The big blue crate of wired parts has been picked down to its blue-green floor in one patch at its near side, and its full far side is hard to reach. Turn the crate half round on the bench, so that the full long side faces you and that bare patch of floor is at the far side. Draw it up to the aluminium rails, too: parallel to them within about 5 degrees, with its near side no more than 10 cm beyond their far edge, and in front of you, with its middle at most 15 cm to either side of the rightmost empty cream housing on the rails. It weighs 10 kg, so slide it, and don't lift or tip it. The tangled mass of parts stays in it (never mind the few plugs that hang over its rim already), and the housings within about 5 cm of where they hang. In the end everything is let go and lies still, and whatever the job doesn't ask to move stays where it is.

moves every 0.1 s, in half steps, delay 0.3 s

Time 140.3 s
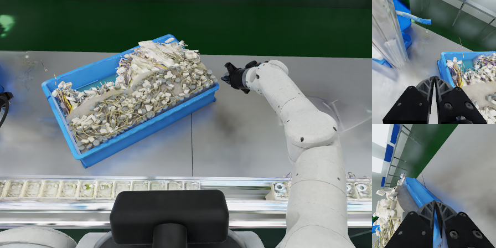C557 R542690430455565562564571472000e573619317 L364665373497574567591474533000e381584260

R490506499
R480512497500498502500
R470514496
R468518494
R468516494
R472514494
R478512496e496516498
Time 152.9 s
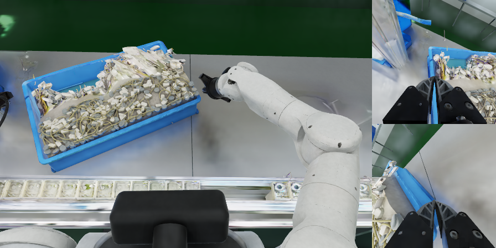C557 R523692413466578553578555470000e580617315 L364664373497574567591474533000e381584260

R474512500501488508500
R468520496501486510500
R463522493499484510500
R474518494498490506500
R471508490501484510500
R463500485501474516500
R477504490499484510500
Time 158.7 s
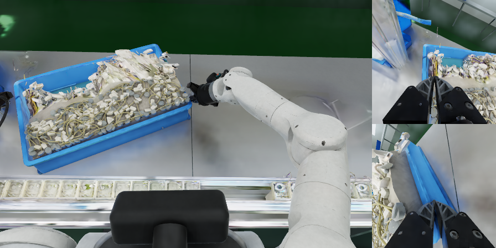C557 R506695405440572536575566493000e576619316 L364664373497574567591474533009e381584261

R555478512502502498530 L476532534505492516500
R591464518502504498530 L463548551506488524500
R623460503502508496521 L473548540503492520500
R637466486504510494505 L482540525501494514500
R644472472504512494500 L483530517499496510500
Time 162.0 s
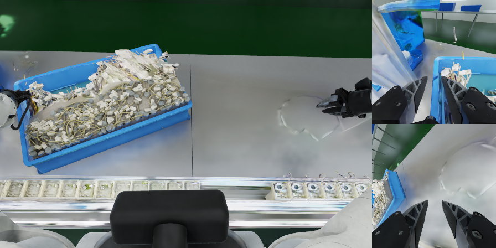C557 R621669378452579539579558480029e607599293 L348682395463560571589501546031e392594292

L482536535
L480538535
L484530527498502500482
L487524519498502500482
L489514511500500500490
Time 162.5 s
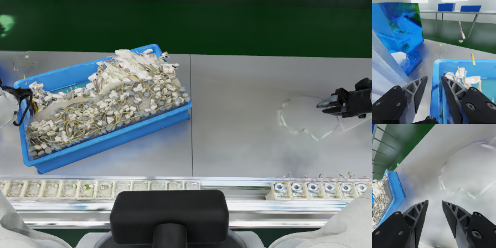C557 R621669378452579539579558480029e607599293 L345687402463560571589501545031e396601298

L492510505
L494506500
L496504496
L496502496
L496502496
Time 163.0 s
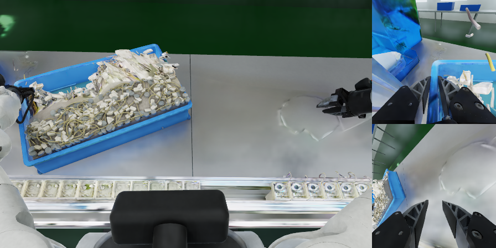C557 R621669378452579539579558480029e607599293 L343692407464560572590501544014e401611303

L496502496
L496502496
L496502496
L496502496
L504502500
L514502503
L527504508
L537504515
L537502517
L541504519500502498500
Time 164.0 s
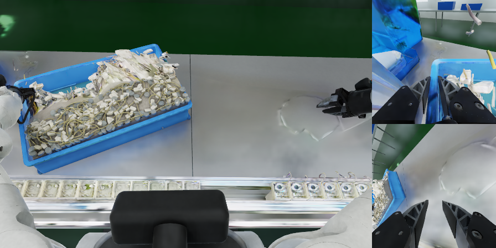C557 R621669378452579539579558480029e607599293 L345693407463561571589502545014e402611304

L554508524
L556506526500506496500
L568508529500510494500
L579508535499512492500
L587510540499514490507
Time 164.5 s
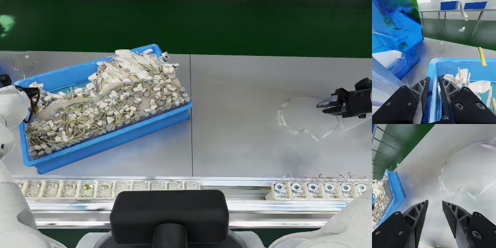C557 R621669378452579539579558480029e607599293 L346693407459560569587505548016e403610305

L616512552499516488500e525492520
L608508549501516488500
L610508548501518486500
L638512558501522484500e526490522
L626508555501520486500
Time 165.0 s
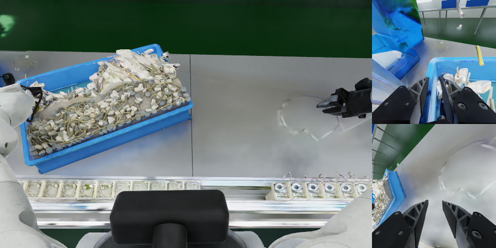C557 R621669378452579539579558480029e607599293 L347693408456560567587508549018e404610306

L657512567501524482500e530486524
L649508564503524482500e526486522
L651508566503524482500e528486522
L636506555501520486500
L671508566501524482500e528476524
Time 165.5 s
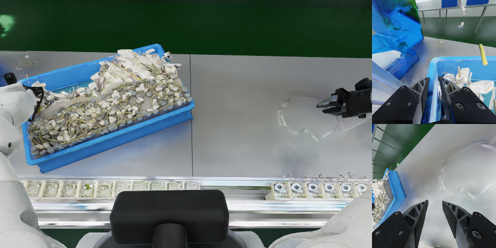C557 R621669378452579539579558480029e607599293 L348694408457561566587508549016e405611306

L667504564503524482500e526474522
L659498569505524482500e526478522
L628502553503520484500
L667504566503524482500e528474524
L653500565505524482500e525482520
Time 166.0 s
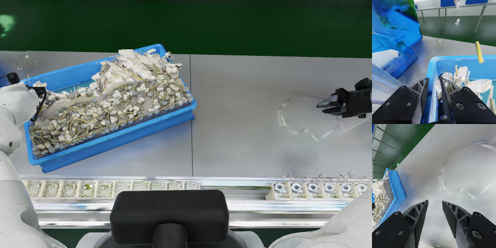C557 R621669378452579539579558480029e607599293 L349694408457561566587509549017e405611307

L655500567505524482500e525482520
L667500566505520486500e528470524
L665498567503520486500e528470524
L651494566505522484500e525478520
L636496557503520486500
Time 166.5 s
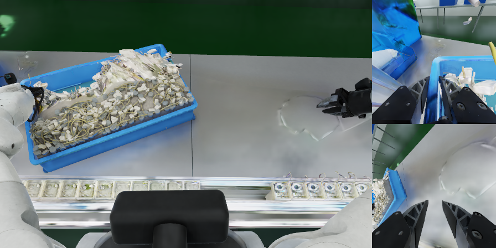C557 R621669378452579539579558480029e607599293 L350694409459562566588508548018e405612306

L667496568503522486500e530472526
L655494571507524481500e528480522
L655492571507524481500e528480522
L500500500500500500500
L500500500
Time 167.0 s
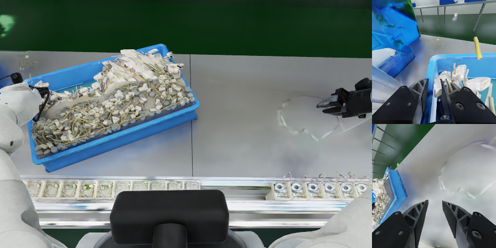C557 R621669378452579539579558480029e607599293 L351695409459563566588508547017e406610307

L531496514
L515496507
L506496504
L506498506
L508498505
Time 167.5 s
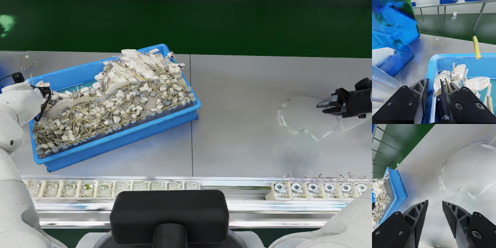C557 R621669378452579539579558480029e607599293 L353695409458564565587509548015e406610307

L506498506
L488488507504506496500
L473476510506508494500
L489480511506506496500
L519496513504506496500
L529500512504504496500
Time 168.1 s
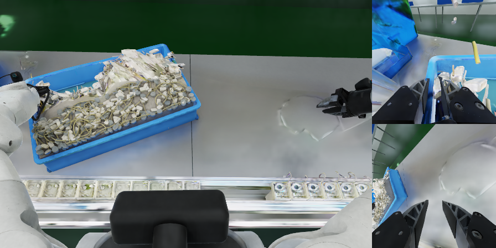C557 R621669378452579539579558480029e607599293 L352694410462564567589505545015e406610307

L535502516504506496500
L541502517504508494500
L543502517504508494500
L554504520502508494500
L562504526500510494500
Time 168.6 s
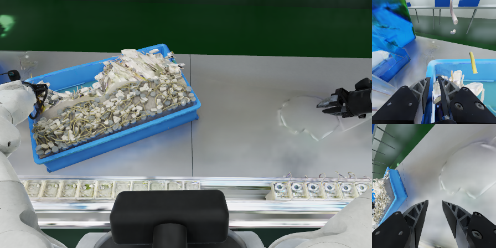C557 R621669378452579538579558480029e607599293 L354693412465563570590502543015e405610306

L570506531500512494500
L574506533501512492500
L583506538501514492500
L591506540501514490500
L597506541501516490500
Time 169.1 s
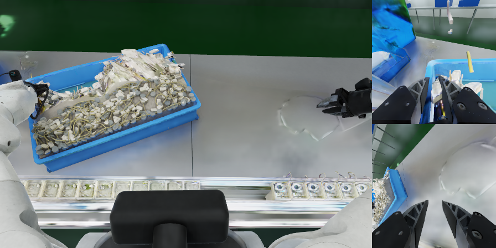C557 R621669378452579538579558480029e607599293 L354693412464562570590504543019e405610307

L622508550501518488500e527494520
L613508544501518488500
L634508553501522486500e530494522
L626506551501520488500
L634508553501522486500e529496520
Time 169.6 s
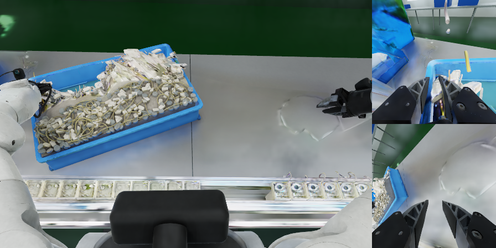C557 R621669378452579538579558480029e607599293 L356693413464562569590506542017e407610308

L626508547501520486500
L640510552501524484500e529494520
L632508547501522486500
L671510562501528482500e538490525
L656508555503526482500e532490522
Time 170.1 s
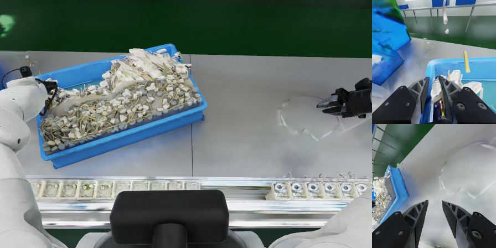C557 R621669378452579538579558480029e607599293 L358693415464562569591507541016e409610309

L636506547501522484500
L681512559501528482500e536484526
L666508556503526482500e532486522
L666506556503526480500e532486522
L683506561501524484500e540480527
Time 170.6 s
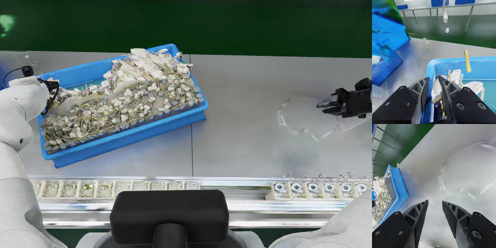C557 R621669378452579538579558480029e607599293 L362693416465563569592508539016e409611310

L500500500500500500500
L500500500
L481500493
L479498493
L483498493
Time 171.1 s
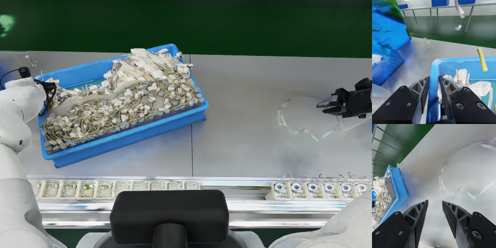C557 R621669378452579538579558480029e607599293 L360694416466563570592507539015e409611309

L483498493
L483498493
L494496498502496500500
L506494504
L519496507502498498500
L531498512504500496500
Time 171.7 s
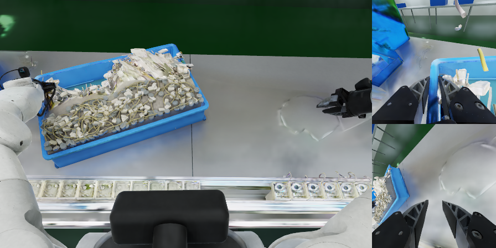C557 R621669378452579538579558480029e607599293 L360694416467563570592505538015e409611309

L535502514
L537502513502502496500
L549504519504504494500
L549504519504506494500
L562506522501508492500
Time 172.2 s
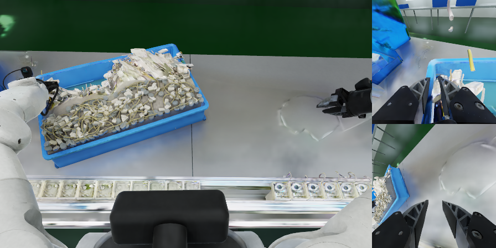C557 R621669378452579538579558480029e607599293 L362693416465562570591505541015e409610309

L574506527499510492500
L582508530499512492500
L584508532501512492500
L611508540501516490500e527496518
L607508539499516488500
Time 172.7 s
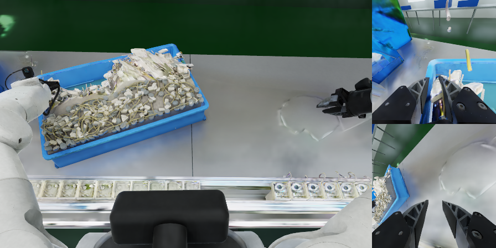C557 R621669378452579538579558480029e607599293 L362693416463561570590506543017e410610310

L634510547499522486500e529492520
L640508548501522486500e529490520
L627506543501520486500
L664510553501524484500e534484524
L652508551503524484500e531486520
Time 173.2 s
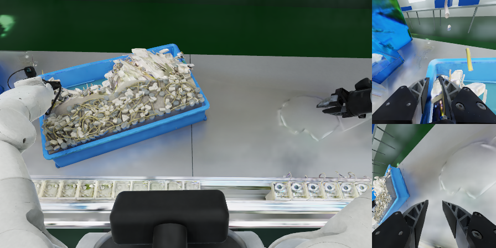C557 R621669378452579538579558480029e607599293 L361693416461561569590508544017e411611311

L627506541501520486500
L668508552501524484500e534482522
L656504553503524482500e529484520
L640504546501520484500
L678506558501524482500e536482524
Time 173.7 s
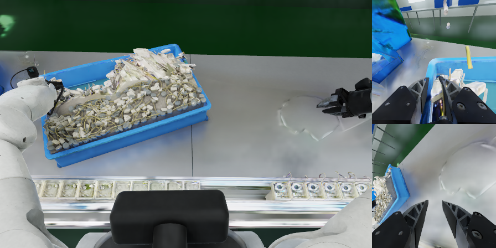C557 R621669378452579538579558480029e607599293 L364694417460561568590509543017e411610311

L672504556503524482500e534482522
L678506558501524482500e540482525
L669502558503524482500e534486522
L637502544501520486500
L676502558501524482500e536480524
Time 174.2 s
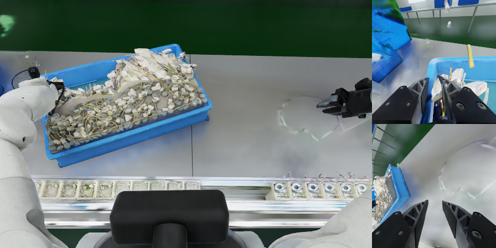C557 R621669378452579538579558480029e607599293 L365694417461562568590509543017e411610311

L664500557503526482500e531484520
L668500556503524482500e531482520
L637500544503520484500
L670500554503524482500e531482520
L666498554503524482500e529482518
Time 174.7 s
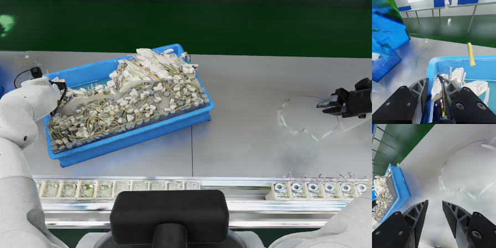C557 R621669378452579538579558480029e607599293 L366695417461562568590509543017e412610311

L660498555505524482500e529484518
L640498546503520484500
L676496558503524482500e534480522
L671494558505524482500e533482520
L636494547505520484500
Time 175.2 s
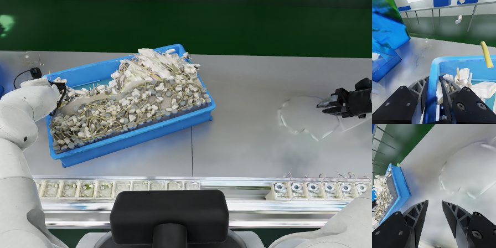C557 R621669378452579538579558480029e607599293 L367695417461562568590510542016e412610311

L668494556505522482500e533482520
L665492559505522482500e531482520
L658492557505524482500e531484520
L638492548505520484500
L675490560505524480500e533478520
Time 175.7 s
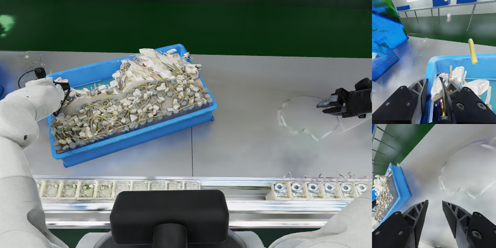C557 R621669378452579538579558480029e607599293 L370696417461563568590510542017e413609312

L671490558507524479500e531478518
L671488558507526479500e531476520
L642490546505522484500
L500500500500500500500
L500500500
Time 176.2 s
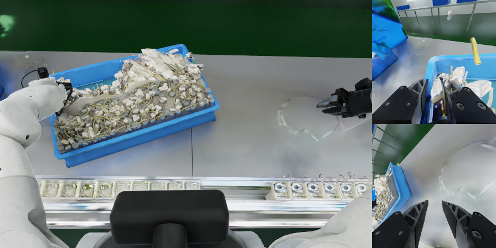C557 R621669378452579538579558480029e607599293 L371696417461563568590510542017e414609312

L508500501
L504500502
hold
hold
hold
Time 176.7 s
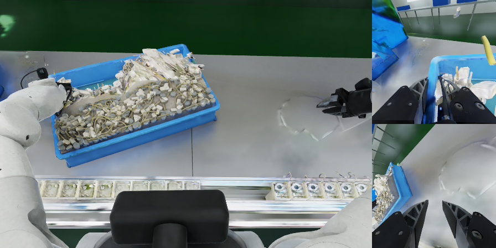C557 R621669378452579538579558480029e607599293 L371696417461563568590511542015e413609312

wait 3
L498486498500504496500
L498472498499506492500
L510474503501506492500
L529490510503506492500
L531502510501506492500
L533500512501506492500
L545500517501510488500
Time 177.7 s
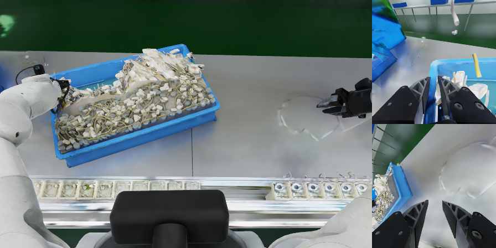C557 R621669378452579538579558480029e607599293 L372693417466564569592506539015e411606311

L558502520501510490500
L566502525501508492500
L574504529501510492500
L584504532501512492500
L593504534501514490500
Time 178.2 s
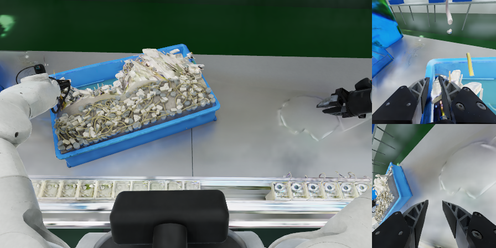C557 R621669378452579538579558480029e607599293 L373693418468566568592505539018e411606311

L599504535501516488500
L597506533501516488500
L594506531501514488500
L617508540501518488500e531504518
L611506538501518488500
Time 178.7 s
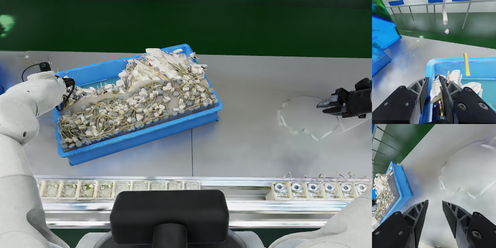C557 R621669378452579538579558480029e607599293 L376693420468566568592506538018e414607313

L609508534501518488500
L623510533499518486500e531500516
L619508532499518486500
L652510545501522482500e539502519
L637508540503522484500e533500516
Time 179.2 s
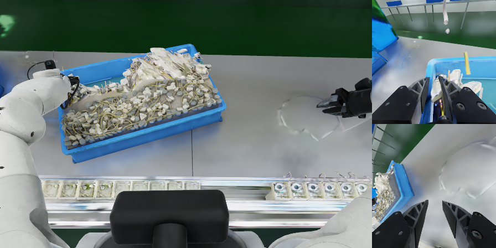C557 R621669378452579538579558480029e607599293 L379693422468566568593507536017e416608314

L621508534501520486500
L668510546501524482500e542498521
L635506535501520484500
L680510550501526482500e546496521
L661508543503524482500e537496517
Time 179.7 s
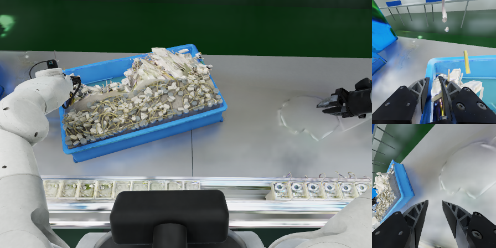C557 R621669378452579538579558480029e607599293 L380693422468566568593508536017e417609314

L665508543503524480500e535494518
L665508541501524484500e537492517
L684506545503524482500e542486521
L643504534501520484500
L692504547503524480500e544484521
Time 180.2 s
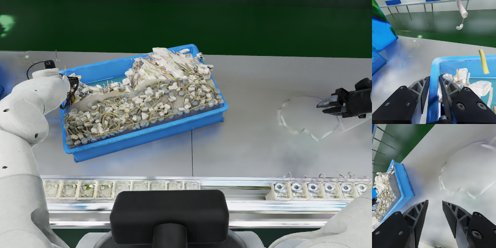C557 R621669378452579538579558480029e607599293 L382694423468566568593509535017e417609314

L675502542503524480500e535486518
L645500534503522484500
L683500543503526480500e537482517
L669498542503524480500e533484516
L671496542503524480500e533482516
